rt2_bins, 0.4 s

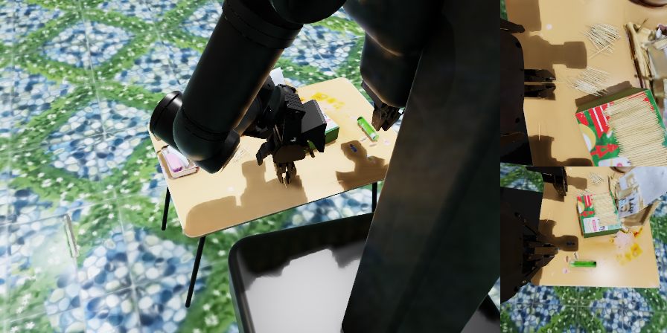R 248 -159 95, 9 18 -98, 2 -98 -17, 14. L 240 96 13, 0 -1 -100, -18 -98 1, 11. Camera -457 447 835, 66 -25 -71, -36 -93 0

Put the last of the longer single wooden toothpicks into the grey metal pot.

0 128 128 128 128 128 128 223 128 127 129 128 128 128 249
